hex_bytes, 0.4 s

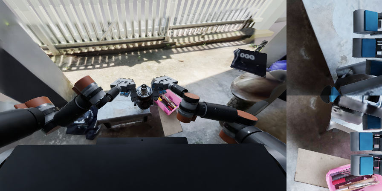R 92 556 421, -2 94 -33, -21 -33 -92, 24, tips -99 -57 141, -105 -121 140, -60 -105 116, -35 -121 112. L -78 556 408, 3 95 -32, -32 32 89, 24, tips -100 60 139, -106 127 140, -59 107 116, -31 117 105. Base. Camera 964, 0 79 61, 100 0 0

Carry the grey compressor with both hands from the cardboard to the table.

800800800800800800D9D800800800800800800800800800800800800800800800800800800D9380080080080080080080080080080080080086688E887
